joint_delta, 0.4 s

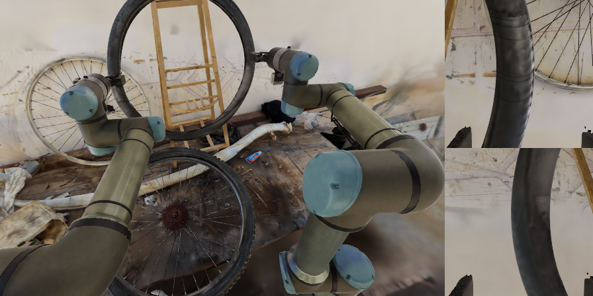R joints 66 -88 93 -175 -75 2, 698 -399 608, 97 -15 -17, 17 98 7, 87. L joints 70 -75 78 -173 -79 4, 793 208 607, 97 -15 -17, 16 98 8, 88. Camera -66 118 908, 69 -28 -67, -42 -91 -4

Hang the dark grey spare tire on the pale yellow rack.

done
